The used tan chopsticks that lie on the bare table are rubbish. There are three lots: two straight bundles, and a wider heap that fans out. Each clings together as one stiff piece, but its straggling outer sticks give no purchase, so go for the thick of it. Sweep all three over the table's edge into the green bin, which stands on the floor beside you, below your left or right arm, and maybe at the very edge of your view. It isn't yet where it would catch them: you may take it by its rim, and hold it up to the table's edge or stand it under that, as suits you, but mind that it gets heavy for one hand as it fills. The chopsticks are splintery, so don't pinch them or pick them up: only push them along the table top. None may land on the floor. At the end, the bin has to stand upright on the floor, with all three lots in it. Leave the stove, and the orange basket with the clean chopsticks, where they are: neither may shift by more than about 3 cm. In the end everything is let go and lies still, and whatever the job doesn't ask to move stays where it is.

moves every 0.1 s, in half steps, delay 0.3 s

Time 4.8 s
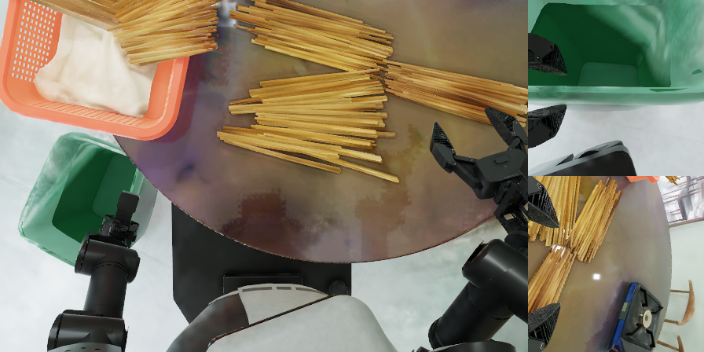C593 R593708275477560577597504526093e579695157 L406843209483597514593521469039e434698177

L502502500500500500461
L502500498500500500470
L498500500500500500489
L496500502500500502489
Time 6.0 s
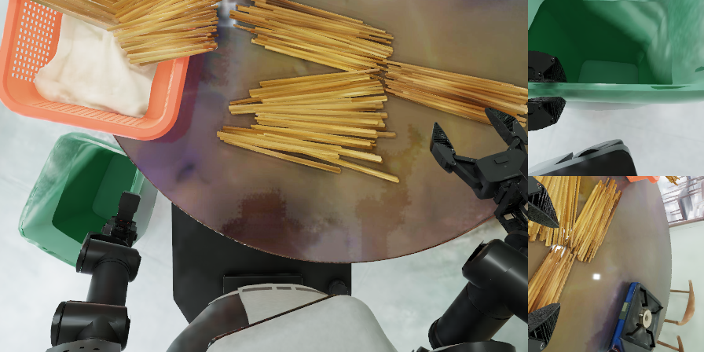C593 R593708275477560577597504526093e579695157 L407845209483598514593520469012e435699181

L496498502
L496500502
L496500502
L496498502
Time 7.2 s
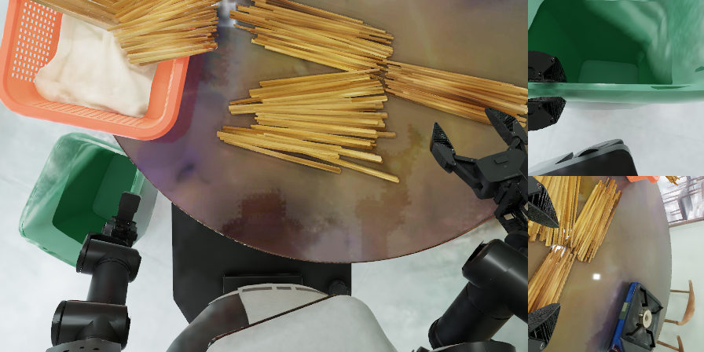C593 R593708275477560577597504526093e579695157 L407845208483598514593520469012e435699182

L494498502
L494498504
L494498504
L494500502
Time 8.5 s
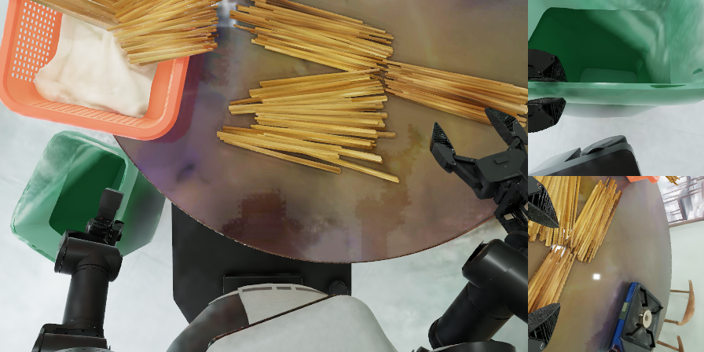C593 R593708275477560577597504526093e579695157 L401835210491599510593512465015e426695169

L537492574504530500490
L535492572504530500490
L529492568502530502490
L513492549502518502490
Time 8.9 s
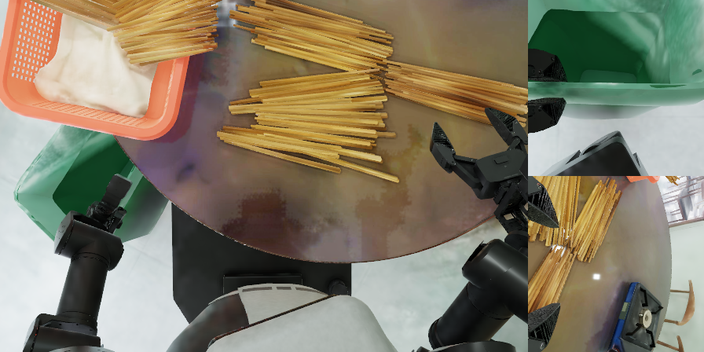C593 R593708275477560577597504526093e579695157 L406832221494599512585511448015e424694172

L511492543504514502490
L509494541504516504490
L511494543504516502490
L511492543504514502490
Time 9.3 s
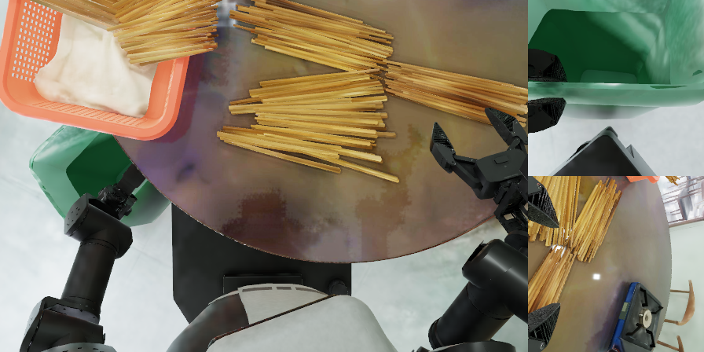C593 R593708275477560577597504526093e579695157 L413831230497599512575510435015e424695177

L504492532504508502490
L500494528504506502490
L500494526502506502490
L502494530504506502490
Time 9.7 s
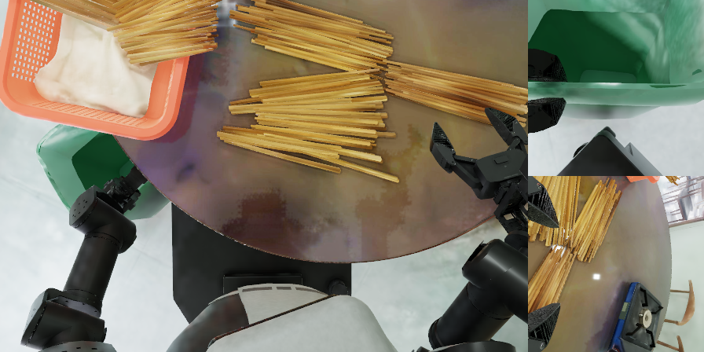C593 R593708275477560577597504526093e579695157 L417831235498599513569511428015e425695180

L502492532504506502490
L502494530504506502490
L502494528504506502490
L502494526504506500490
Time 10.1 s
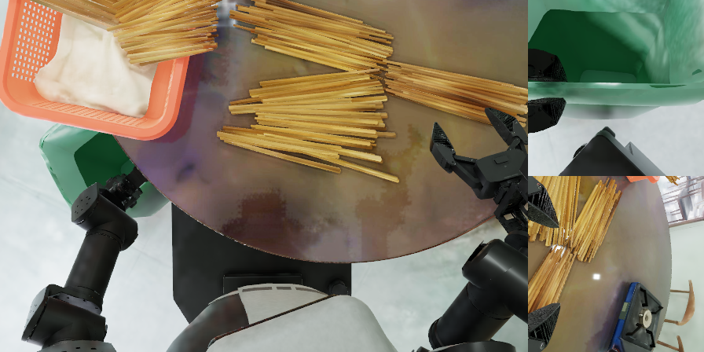C593 R593708275477560577597504526093e579695157 L418831236498599513566511426015e425696181

L502494524
L498492522
L493492521
L493494519
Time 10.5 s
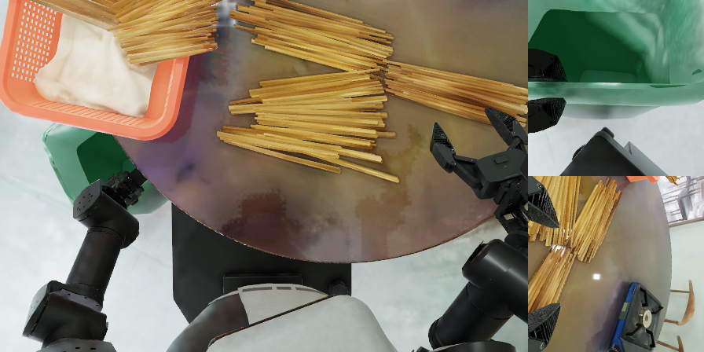C593 R593708275477560577597504526093e579695157 L419831238499599513564510423015e425696182

L493494521
L493492521
L495492520
L495492520
L495492518
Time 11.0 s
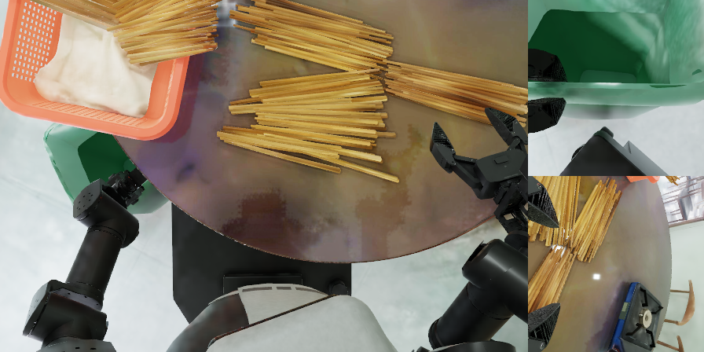C593 R593708275477560577597504526093e579695157 L419832238499599513563510423015e425696183

L495494518
L495494516
L495496512
L495496512
L495496512
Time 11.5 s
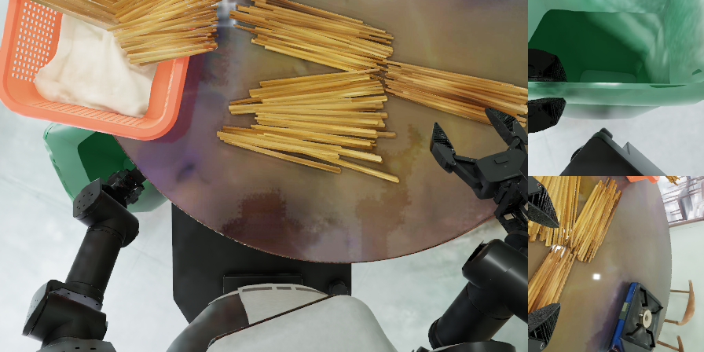C593 R593708275477560577597504526093e579695157 L419831239499599513563511423015e425696183

L495496512
L495496512
L495496510
L497496508
L498498504
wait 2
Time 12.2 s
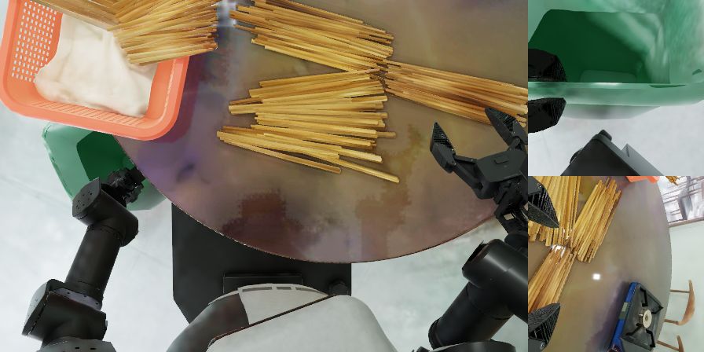C593 R593708275477560577597504526093e579695157 L419831240499599514563512423015e425696183

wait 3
L504510498
L507522491
L517528479
L524528466498500502490
L529526460
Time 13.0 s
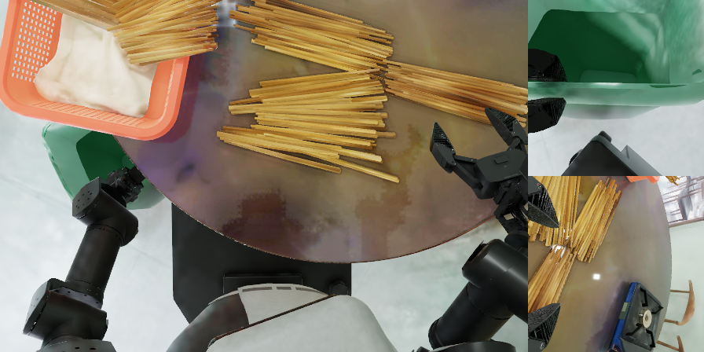C593 R593708275477560577597504526093e579695157 L419832241499599515563512423015e426696184

L531524458
L531524456500500500490
L531524454
L527522456500500502490
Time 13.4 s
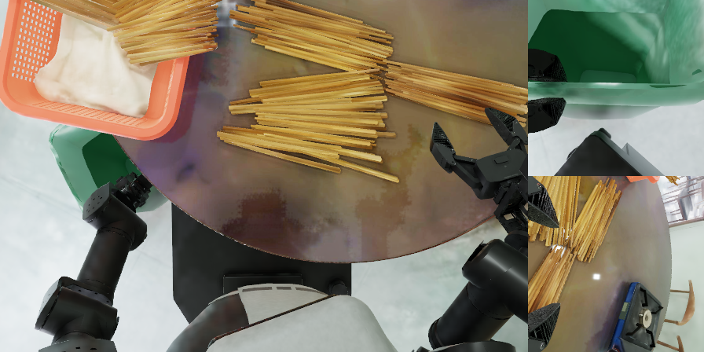C593 R593708275477560577597504526093e579695157 L423836236498599516563514424015e430697184

L523520456
L521518462
L520518467
L516514473500500502490
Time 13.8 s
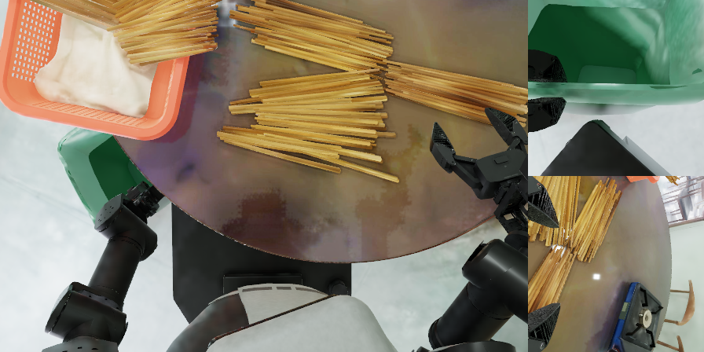C593 R593708275477560577597504526093e579695157 L429840230497599517563515424013e434698182

L512512477
L507508483500502500534
L503506488498502500534
L495482478498500500534
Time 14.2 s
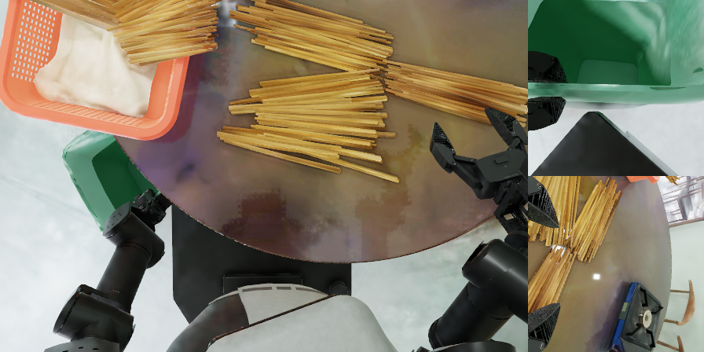C593 R593708275477560577597504526093e579695157 L432843226496598517563516424011e436699181

L487460463496500498518
L481448451496500498512e430474421
L484448447494500498508e435468430
L493454434492502499510
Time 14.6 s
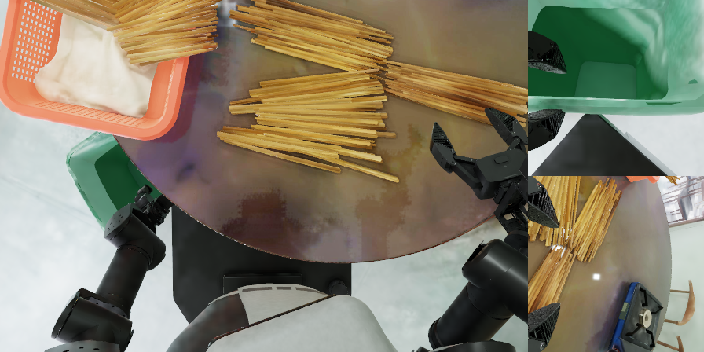C593 R593708275477560577597504526093e579695157 L431840225496598519563517424045e434698177

L497462424492500497507
L496476412488500499508
L498488406486500501505
L505494403486498501507
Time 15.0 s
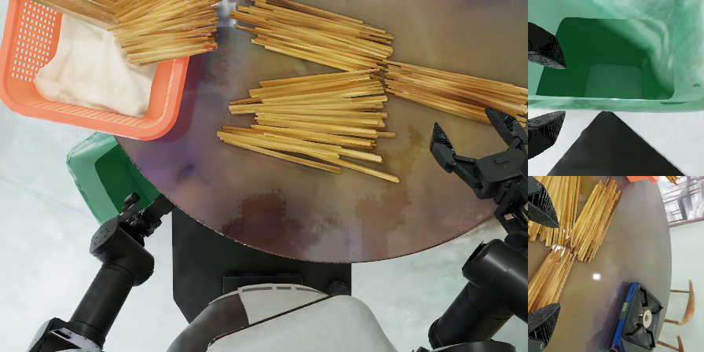C593 R593708275477560577597504526093e579695157 L427829219496598518563516424056e423693164

L503496402486498503505
L503494404486500501507
L503494404486500501505
L501494404486498503507
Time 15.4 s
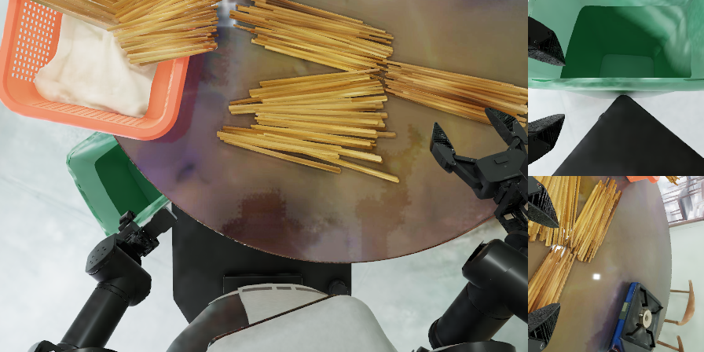C593 R593708275477560577597504526093e579695157 L426825206494599512563513423063e419688156

L503494404486498503505
L503498432490500501500
L504498436490500499505
L504496436490500501505
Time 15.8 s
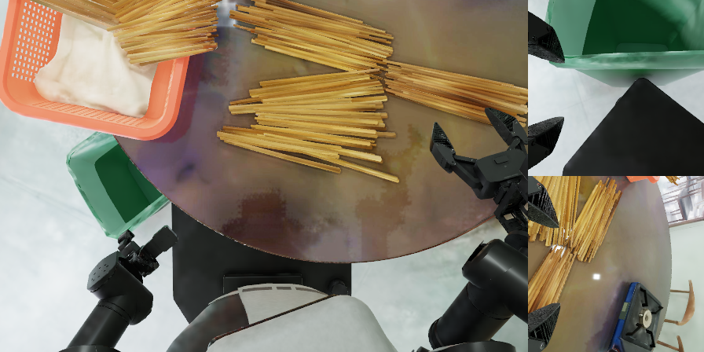C593 R593708275477560577597504526093e579695157 L425823192492599506563510423070e418685150

L503496430490498501500
L506500447492498499500
L507500451492498499500
L505500454492500501500
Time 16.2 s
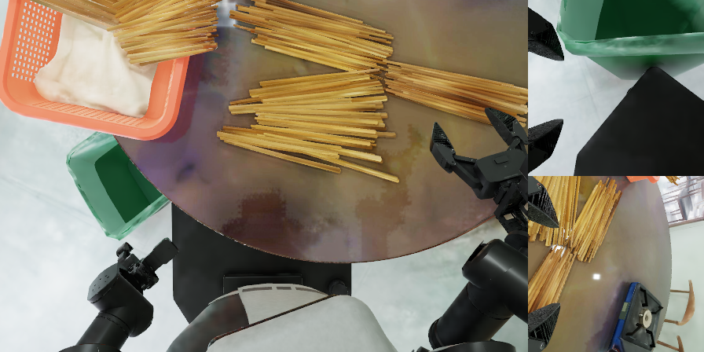C593 R593708275477560577597504526093e579695157 L425822183490599503562508422075e418683146

L505500452492500501500
L507500455492498499500
L507500459494498498500
L505500462494498498500
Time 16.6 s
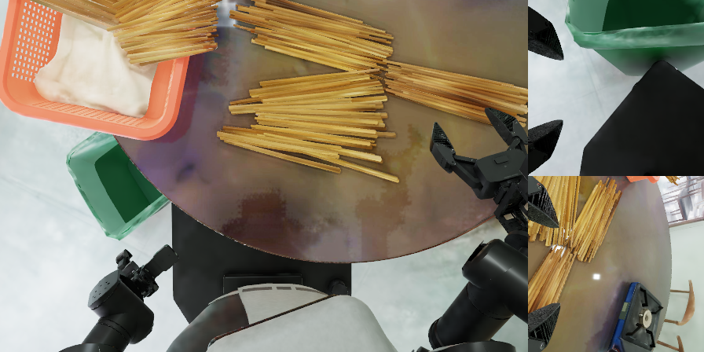C593 R593708275477560577597504526093e579695157 L424821179489599501562507422076e417682144

L505502462492500499500
L507502461492500499500
L505500462494498498500
L506500466
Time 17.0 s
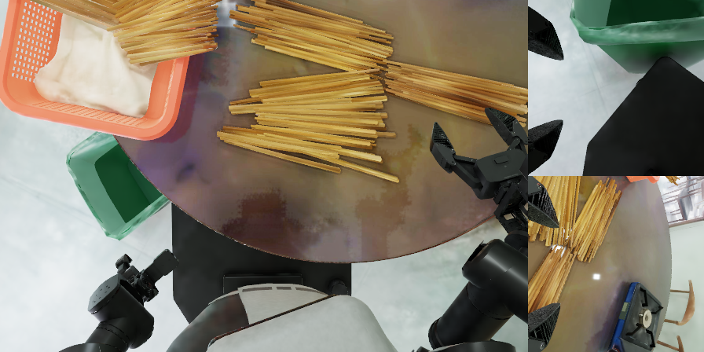C593 R593708275477560577597504526093e579695157 L424821176489599500563507422076e417681143

L506502470
L508502475
L508502473
L506502474494500498500
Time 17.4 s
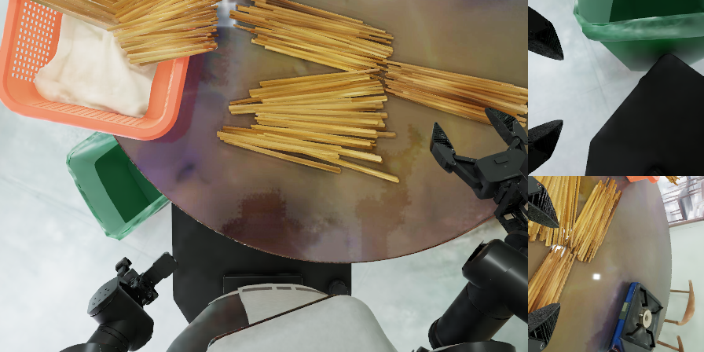C593 R593708275477560577597504526093e579695157 L424820174489599499563506422076e417680142

L506502474494500498500
L506504474
L506504476
L506502474
L506502474
L506502474
